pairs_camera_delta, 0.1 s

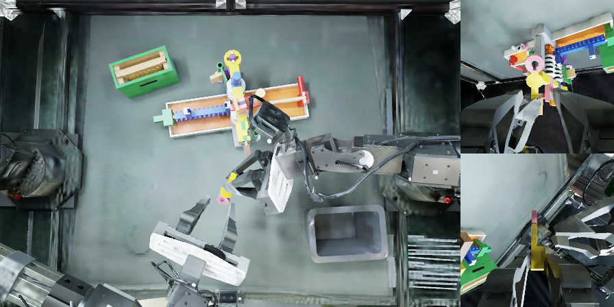R 1 52 493, -84 21 50, -29 60 -75, 15. L -19 91 488, 27 -60 75, -93 -37 3, 34. Camera 717, 0 -7 -100

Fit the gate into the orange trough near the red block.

R: position x=+0 y=+0 z=+0 rotation rx=+0.1 ry=+0.1 rz=+0.0 grip=-15 | L: position x=-19 y=-3 z=-29 rotation rx=-3.3 ry=-0.6 rz=-0.7 grip=+1
